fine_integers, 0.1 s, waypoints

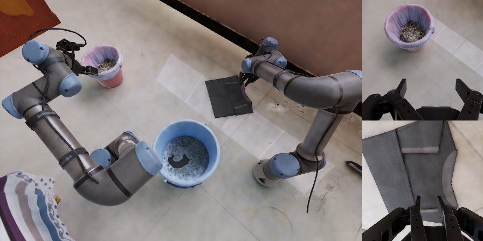R 567 -357 102, -21 25 -95, 3 -97 -26, 32. L 374 507 426, 46 -1 -89, -1 -100 1, 88. Camera -203 29 1126, 43 2 -90, 3 -100 -1
56737,-35667,10240,-28668,-880,3057,3227,37407,50723,42572,30403,-85,7406,8756

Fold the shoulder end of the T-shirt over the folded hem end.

58001,-38034,10240,-31192,-436,4162,3219,37407,50725,42577,30404,-85,7407,8760
